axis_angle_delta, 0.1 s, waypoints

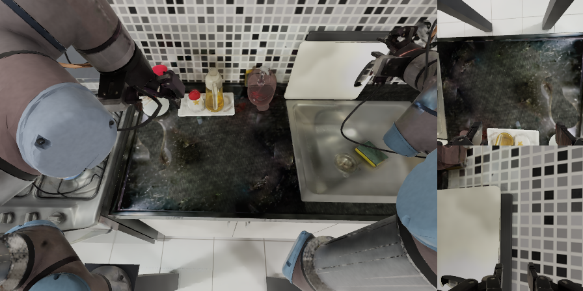R 632 -436 385, 93 0 -38, 38 0 93, 33. L 399 150 399, 17 -16 -97, 3 99 -16, 88. Camera 72 1 806, 49 2 -87, 2 -100 -1

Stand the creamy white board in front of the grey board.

done
